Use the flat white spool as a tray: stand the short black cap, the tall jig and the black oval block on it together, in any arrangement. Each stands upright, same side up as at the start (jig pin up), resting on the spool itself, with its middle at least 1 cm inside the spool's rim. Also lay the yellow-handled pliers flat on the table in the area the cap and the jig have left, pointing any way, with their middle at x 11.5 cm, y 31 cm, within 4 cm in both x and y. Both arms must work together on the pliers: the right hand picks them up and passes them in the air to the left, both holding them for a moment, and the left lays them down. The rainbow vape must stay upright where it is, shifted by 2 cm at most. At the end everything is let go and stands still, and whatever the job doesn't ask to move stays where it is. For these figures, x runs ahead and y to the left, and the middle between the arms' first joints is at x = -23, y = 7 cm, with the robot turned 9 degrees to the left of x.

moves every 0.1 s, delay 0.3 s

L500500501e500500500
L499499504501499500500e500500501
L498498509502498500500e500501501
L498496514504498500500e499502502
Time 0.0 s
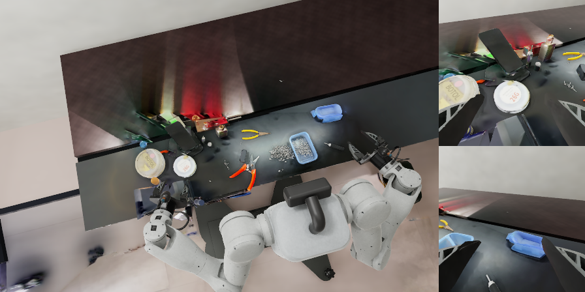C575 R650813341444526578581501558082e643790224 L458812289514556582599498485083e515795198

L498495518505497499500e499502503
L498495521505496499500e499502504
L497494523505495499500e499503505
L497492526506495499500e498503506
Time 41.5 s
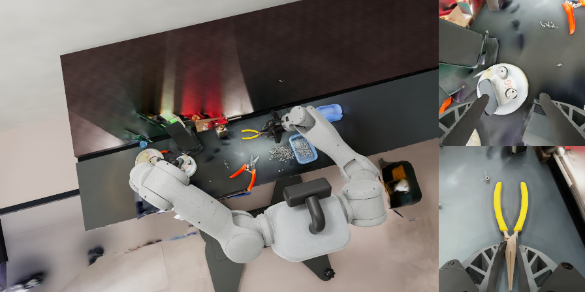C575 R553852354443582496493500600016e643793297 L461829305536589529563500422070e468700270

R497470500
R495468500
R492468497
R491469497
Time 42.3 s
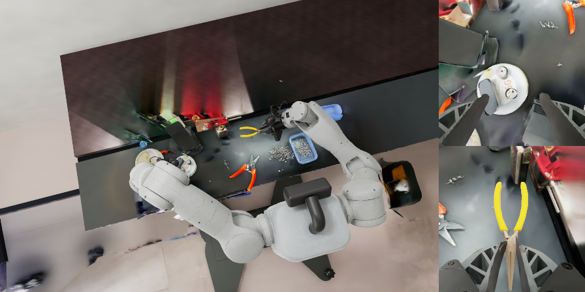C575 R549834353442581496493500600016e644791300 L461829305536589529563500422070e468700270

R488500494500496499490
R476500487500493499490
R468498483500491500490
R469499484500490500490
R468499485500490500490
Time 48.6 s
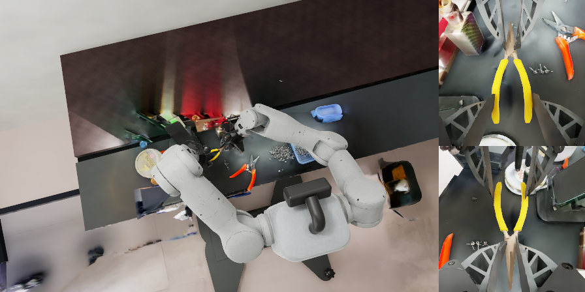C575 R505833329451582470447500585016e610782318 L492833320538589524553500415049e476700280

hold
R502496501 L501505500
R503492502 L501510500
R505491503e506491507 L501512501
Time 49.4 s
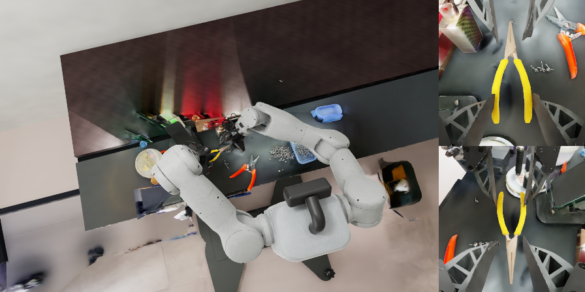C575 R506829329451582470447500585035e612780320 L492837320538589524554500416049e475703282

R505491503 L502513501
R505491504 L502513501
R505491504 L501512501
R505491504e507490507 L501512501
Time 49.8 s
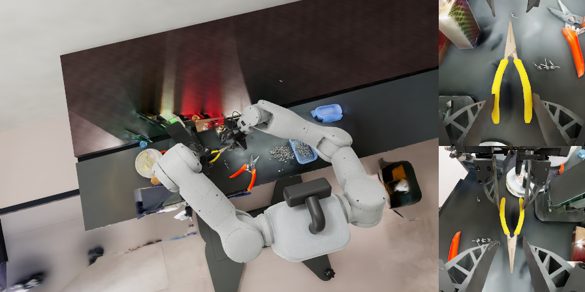C575 R508826330451582470447500585035e614778322 L492842321538589524554500416049e475707284

R505491504e507488508 L501512501
R506493505 L501512500
R505492503 L501512500
R505492502 L501510500
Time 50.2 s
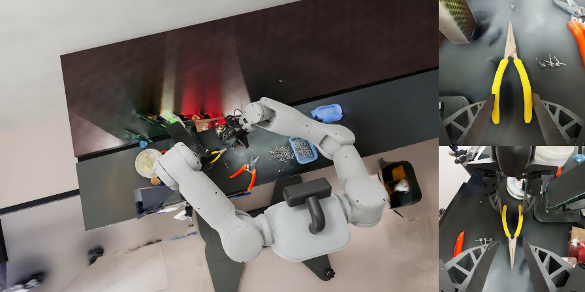C575 R509822331451582469447500585035e615775323 L492847321538589524554500416049e474712286

R505491504 L501508501
R506491504 L501505501500500500515
R505491504 L501502501500500500515
R505491503e507488506 L500500501500500500511
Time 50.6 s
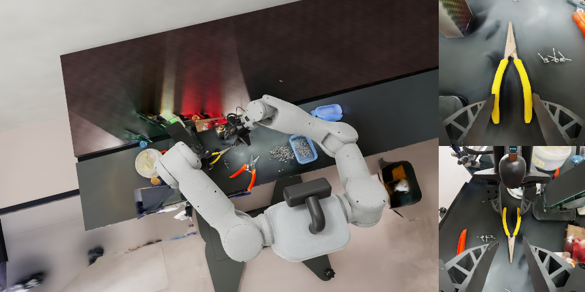C575 R511819332451582470447500585035e617773325 L492851321538589524554500416049e474715287

R505491503e507487507
R506493505 L500495501
R505492504 L500491501
R506492503 L499489501
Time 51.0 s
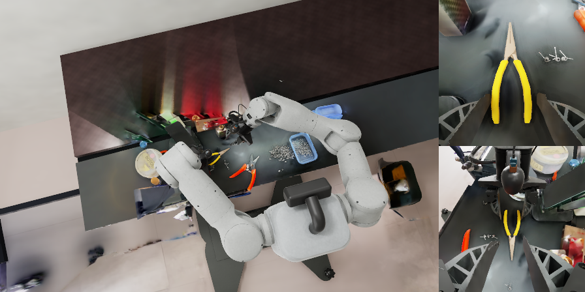C575 R513814333451582470447500585035e619770327 L493851321538589524553500415063e474715287

R505491504 L498489500
R505491503 L498489499
R505491503e506488505 L498489499
R505491504e507486505 L497489499
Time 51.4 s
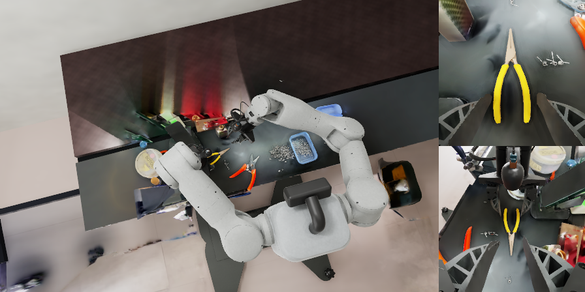C575 R514811334451582470447500585035e621767328 L493848321539589524553500415063e474712286

R506492505 L497489499
R505492504 L497490499
R506492503 L497490499
R505491503 L496489499
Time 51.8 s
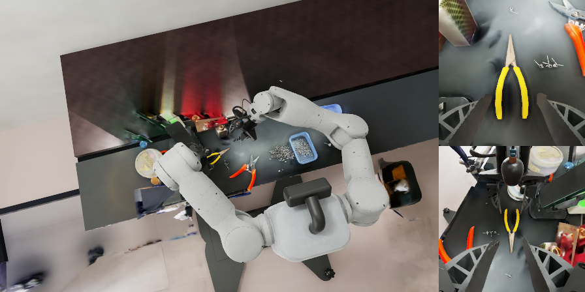C575 R516807336451582470447500585035e623763329 L492843320539589524553500415063e474708284

R505491503 L496489499
R505491503e506487504 L496489499
R505491504e506486504 L496489498
R504496504 L497494499
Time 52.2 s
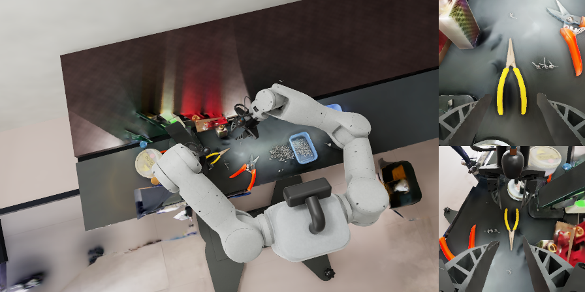C575 R518803336451582469447500585035e624761330 L491839320539589524553500415063e475704282

R502500501 L498498500
hold
hold
hold
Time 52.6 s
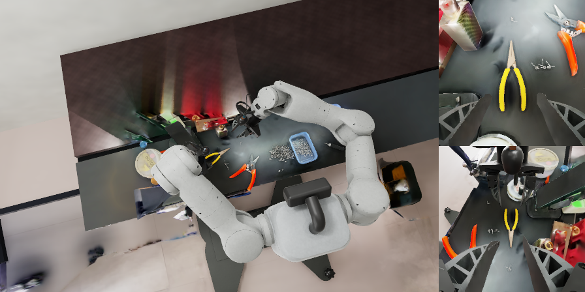C575 R518801337451582470447500585035e625758331 L491836320538589524553500415063e475702281

hold
hold
hold
hold
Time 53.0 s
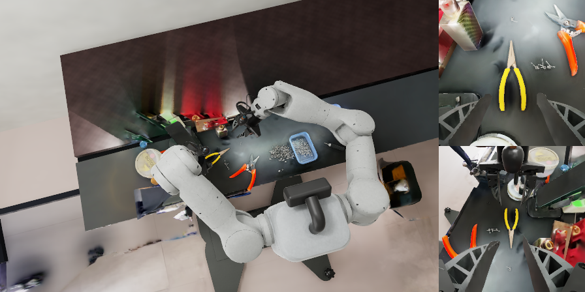C575 R519802337451582470447500585035e625758331 L491836320538589524553500415063e475702281

hold
hold
hold
hold
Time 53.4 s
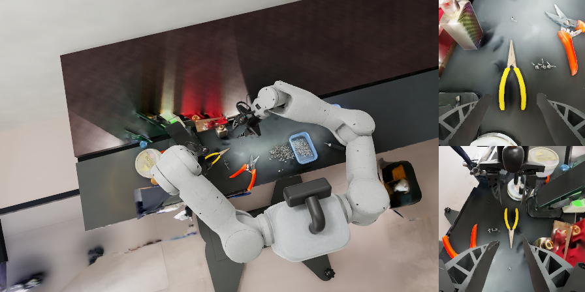C575 R519802337451582470447500585035e625758331 L491836320538589524553500415063e475702281

hold
hold
hold
hold
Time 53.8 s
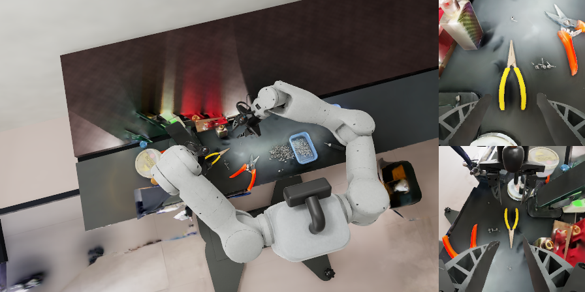C575 R519802337451582470447500585035e625758331 L490836320538589524553500416063e475702281

done
